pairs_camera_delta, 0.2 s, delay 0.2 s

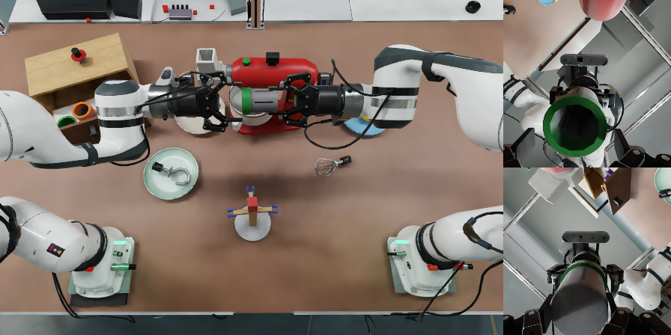R 51 -173 777, -100 1 0, 1 90 43, 61. L -22 -167 768, 100 1 0, 1 -91 -41, 89. Camera 1058, -1 -36 -93

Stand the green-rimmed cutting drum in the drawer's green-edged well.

R: grip=-40 | L: position x=+10 y=-4 z=+9 rotation rx=-0.5 ry=-0.1 rz=-1.6 grip=-4
